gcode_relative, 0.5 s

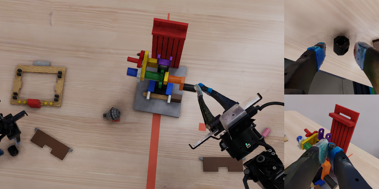R 313 -82 210, 75 66 5, 64 -75 17, 0. L 194 340 22, -19 -14 -97, 63 -78 0, 36. Camera 45 9 909, 33 3 -94, 9 -100 0

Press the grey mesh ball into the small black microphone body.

T2 G91 G1 X-1.0 Y0.2 Z-4.4 A0.1 B0.1 C0.6 S0.0
